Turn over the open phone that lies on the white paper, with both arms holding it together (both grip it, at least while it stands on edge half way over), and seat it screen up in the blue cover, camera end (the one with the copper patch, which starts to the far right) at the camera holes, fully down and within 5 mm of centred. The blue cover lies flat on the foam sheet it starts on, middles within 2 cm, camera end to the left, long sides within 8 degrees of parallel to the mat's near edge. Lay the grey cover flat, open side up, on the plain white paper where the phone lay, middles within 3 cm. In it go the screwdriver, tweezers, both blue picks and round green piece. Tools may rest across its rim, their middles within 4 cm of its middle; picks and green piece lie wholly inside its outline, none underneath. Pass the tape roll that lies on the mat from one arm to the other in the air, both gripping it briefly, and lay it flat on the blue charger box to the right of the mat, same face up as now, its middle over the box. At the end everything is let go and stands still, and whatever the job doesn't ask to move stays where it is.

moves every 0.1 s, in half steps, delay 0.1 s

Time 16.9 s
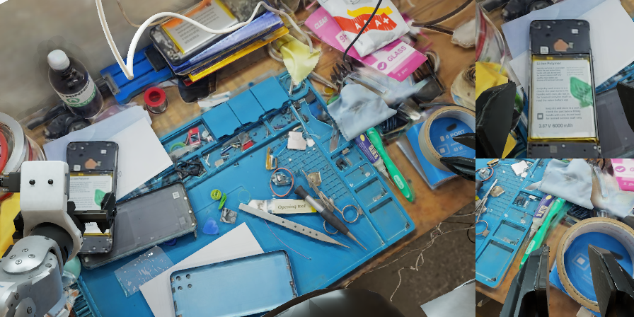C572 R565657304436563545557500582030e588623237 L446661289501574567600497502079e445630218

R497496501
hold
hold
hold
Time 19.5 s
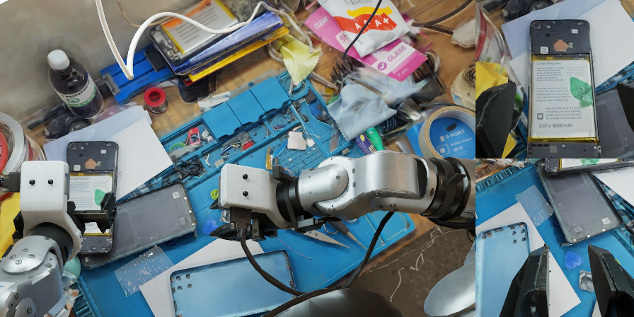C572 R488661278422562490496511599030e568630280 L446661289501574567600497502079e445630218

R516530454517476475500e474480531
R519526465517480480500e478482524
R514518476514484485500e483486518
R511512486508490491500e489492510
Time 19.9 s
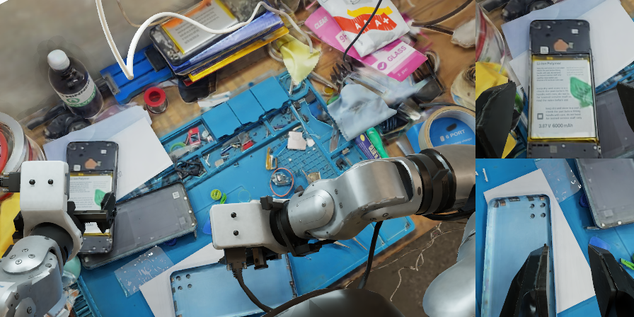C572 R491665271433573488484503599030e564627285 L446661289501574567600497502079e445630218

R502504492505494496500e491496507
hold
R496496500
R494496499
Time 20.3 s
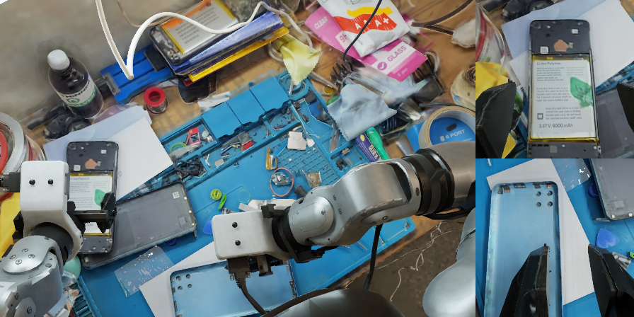C572 R492667270436576487482502598030e563626286 L446661289501574567600497502079e445630218

R494496499
R496498500
hold
hold
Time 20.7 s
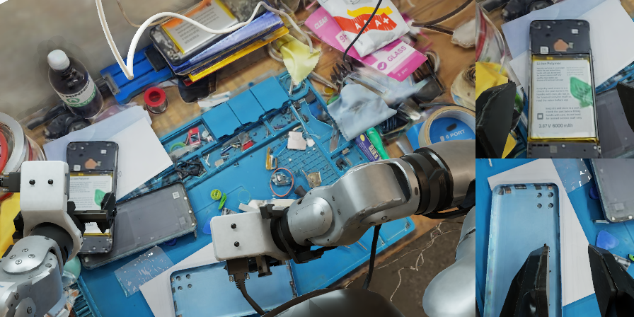C572 R492667270436576487481501598030e563626286 L446661289501574567600497502079e445630218

hold
hold
R498510496502500501494 L497506501
R499522495502500501494 L497512501
R500538493500500500491 L497526501501498503500
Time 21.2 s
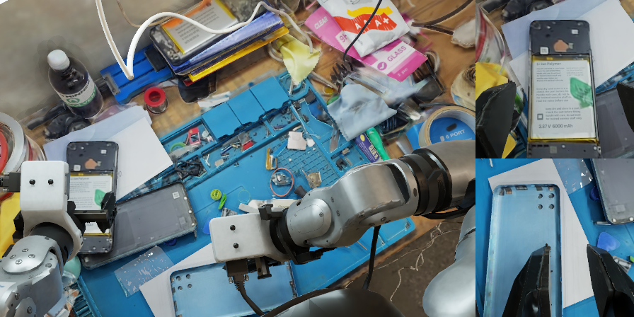C572 R491667269435575487480500598026e563626286 L446661289501574567600497502079e445631218

R501548494500500500494 L495540497502496504500
R500540496 L497544498
R503530499 L497542501
R502516501 L496534502
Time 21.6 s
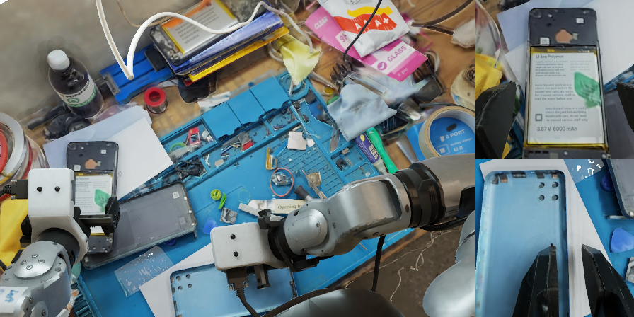C572 R491674268435575488480499598019e563629284 L446666289499573568600498503079e446633216

R503508499 L498530499
R501504498498500499481 L498522499
R503504499498500499481 L501518498
R503504499499500497494 L499512497
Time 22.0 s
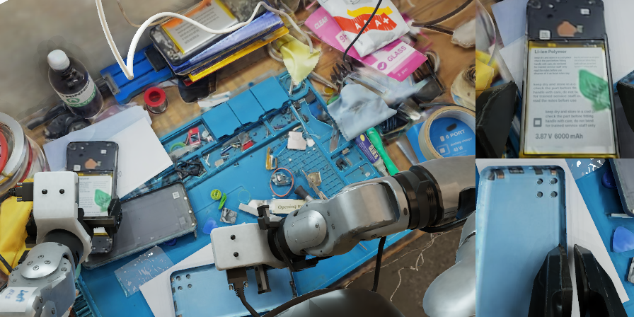C572 R491675268435575487480499598004e563629284 L445670289499573569600498503079e447634215

R503502499 L502510497
R503502499 L500508496
R503502499 L500508496
R503498499 L500508496499500502471
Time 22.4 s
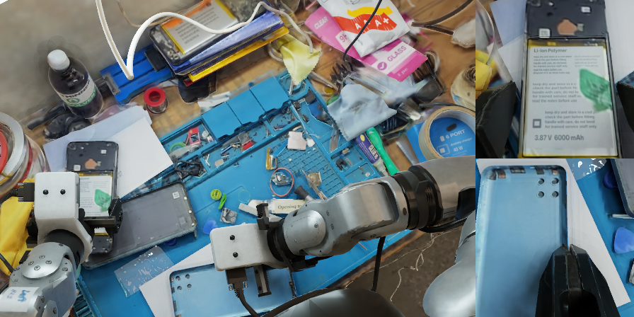C572 R491675268435575487480500598001e563629284 L445671289499573569600498503079e447634215

R503492499 L500506496499500502471
R493486500500492500500 L499504497499500502481
R482482503500484500500 L499504497499500502481
R465484507499472502500 L499504497499498502481
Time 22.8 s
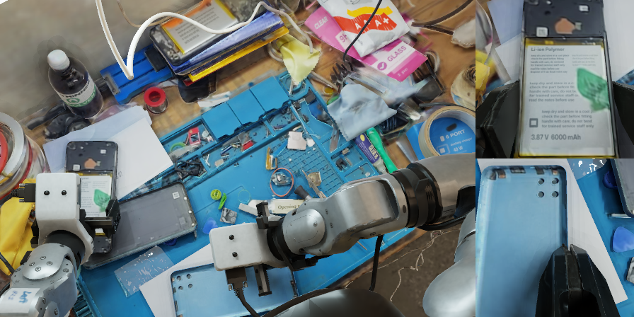C572 R491674269436576486478499597001e562628285 L446671289499572569600498503071e447634215

R457492509497464501500 L499504497
R454500510499462502500 L499496497
R456502511499464502500 L499486497
R467508508500474500500 L499470497
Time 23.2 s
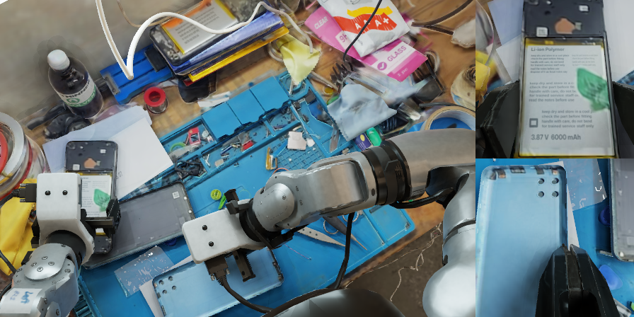C572 R484672270441575472458501591001e554625289 L445671289498573569600500503071e447634215

R478512510502484501500 L502454501
R487512506501492503500 L501448505
R490506506 L504450509507502497490
R491500507 L502466508
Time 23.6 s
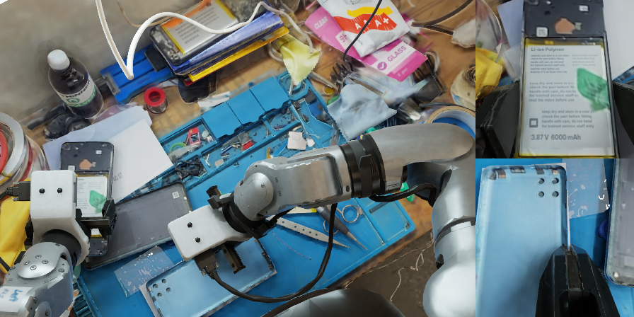C572 R481675270444575465449502586001e550625291 L445667288497575567600500504071e446633216

R494498506 L502476508
R495498504503500502514 L501482510
R495498504503500502511 L501482510
R495496504503500502507 L501482510
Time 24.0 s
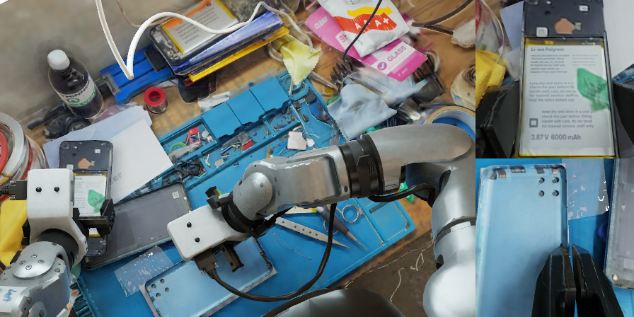C572 R481675270444575465449502586007e550625290 L445665288498575566600499504071e446632216

R496496502 L501482510
R496496502 L502486508
R496496502 L501490505
R497496501 L500494504
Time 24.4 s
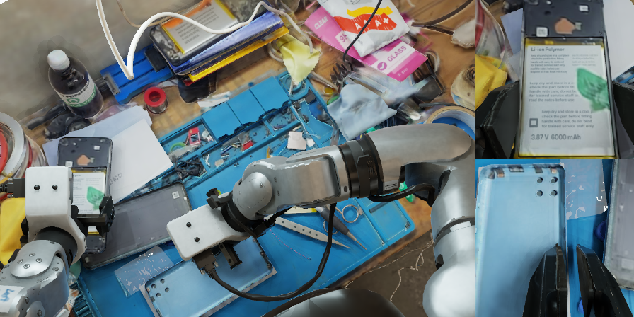C572 R481675270444575466449501586011e550625290 L445664289498574568600499504071e446632216

L501496503
R498494499
R497490501
R499480502
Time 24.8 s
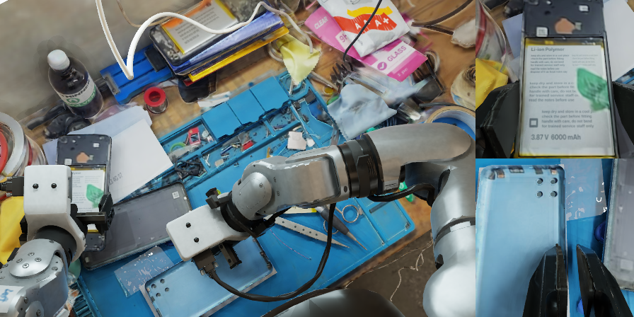C572 R480674270444575466448500586011e549625291 L445663289498573568600499503071e446632216

R499472502
R507464492
R513462487499502497500
R523460474500502493516
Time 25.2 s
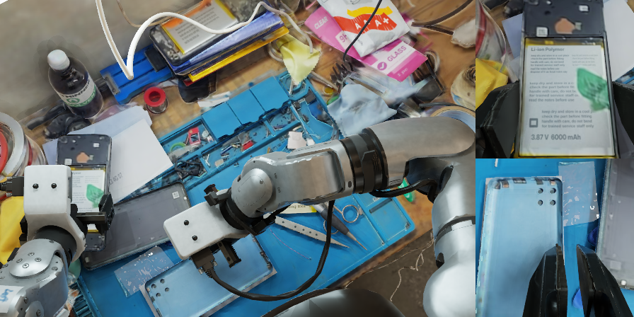C572 R480670270444576467448499586011e549623292 L445663289499573568600499503071e446632216

R529462466502500489516
R530472469503500490540
R525482478502500492540
R514492488501502494540
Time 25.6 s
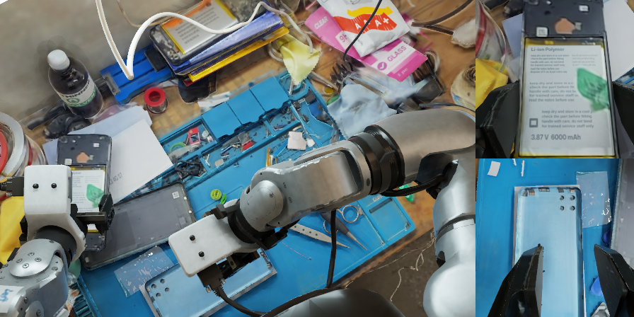C572 R484664266447578468448499586049e549621293 L445663289499573568600499503071e446632216

R508496495500502496521
R504500498498500499508
hold
hold
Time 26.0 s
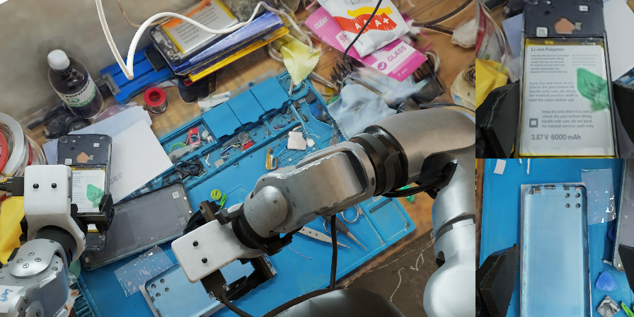C572 R485663265448579469449499586079e549621293 L445663289499573568600499503071e446632216

hold
hold
hold
hold
hold
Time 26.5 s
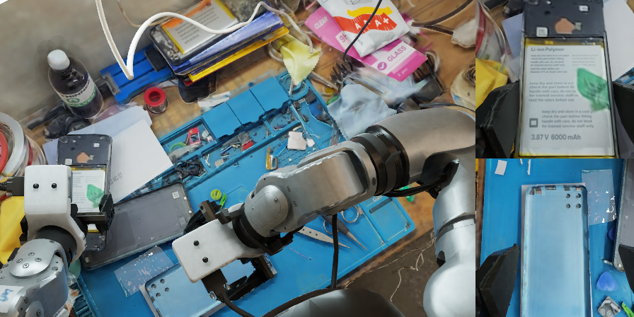C572 R485663265448579469449500586079e550621293 L445663289499573568600499503071e446632216

hold
R501496503496502502500 L511488497504504493490
R503492507491504507500 L521478496508506486490
R504482512484508516500 L547452491520514470490
R504470516477510526500 L568434484528520456490
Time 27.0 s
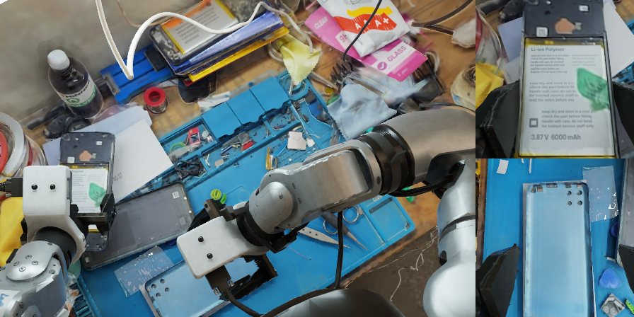C572 R487663265446577467450503587079e553621292 L448660289504571571600493501071e446632215

R503460518472510532500 L584412485539526446490
R500452519470510538500 L589398488543528444490
R503450523468512539500 L591398484542528441490
R503448530468514542500 L591394484543528439490
